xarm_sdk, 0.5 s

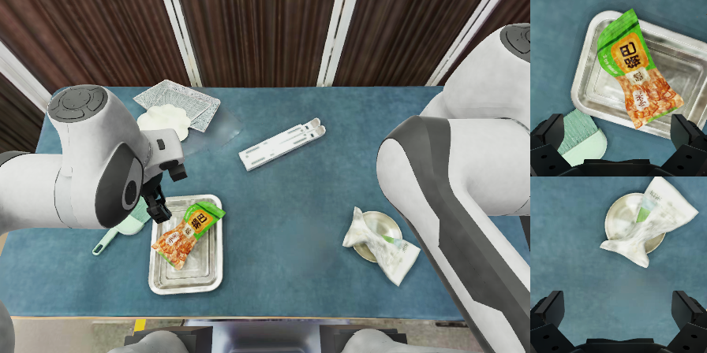R 332 -252 312, 2 0 -100, -100 0 -2, 85. L 340 221 212, -1 0 -100, -93 -37 1, 85. Camera 108 -7 852, 40 1 -92, -1 -100 -1
right.set_servo_cartesian([332.1, -251.7, 312.3, -179.1, 0.2, -90.0])
right.set_gripper_position(850)
left.set_servo_cartesian([340.2, 220.7, 212.3, 179.4, 0.4, -68.2])
left.set_gripper_position(849)

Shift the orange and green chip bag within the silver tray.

left.set_servo_cartesian([322.3, 203.5, 116.8, 179.0, 0.6, -41.1])
